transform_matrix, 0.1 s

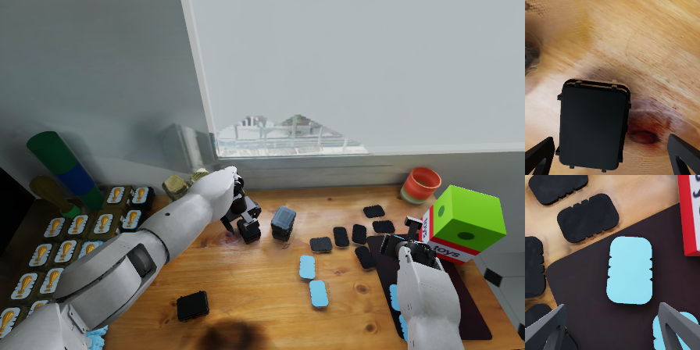R 540 -388 79, 52 -23 -82, -40 -92 0, 72. L 627 131 81, -17 -13 -98, -53 85 -2, 88. Base. Camera 161 59 901, 65 0 -76, 0 -100 -1
right matrix: 0.755 -0.399 0.521 0.540 -0.327 -0.917 -0.229 -0.388 0.569 0.003 -0.823 0.079; gripper: 0.072
left matrix: -0.829 -0.532 -0.173 0.627 -0.516 0.846 -0.131 0.131 0.217 -0.020 -0.976 0.081; gripper: 0.088
base: 0.000 0.000 0.000

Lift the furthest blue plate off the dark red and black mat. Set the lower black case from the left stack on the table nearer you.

right matrix: 0.761 -0.414 0.500 0.538 -0.349 -0.910 -0.222 -0.388 0.547 -0.006 -0.837 0.072; gripper: 0.073
left matrix: -0.846 -0.501 -0.184 0.633 -0.487 0.866 -0.116 0.134 0.218 -0.008 -0.976 0.079; gripper: 0.090
